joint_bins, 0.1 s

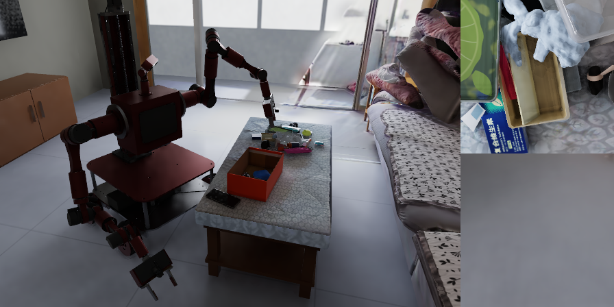R joints 112 -77 -85 -78 17 53 -8, 634 -420 -274, 74 0 -67, -1 -100 -1, 92. L joints -75 99 141 -122 -28 -43 -145, 457 555 134, 20 17 -97, 52 -86 -5, 89. Torso joints 0. Base. Head 40 42. Camera 1498 -980 877, -59 66 -46, 75 67 0

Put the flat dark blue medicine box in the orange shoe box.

128 128 128 128 128 128 128 254 122 121 134 113 133 139 127 247 128 128 128 128 128 128
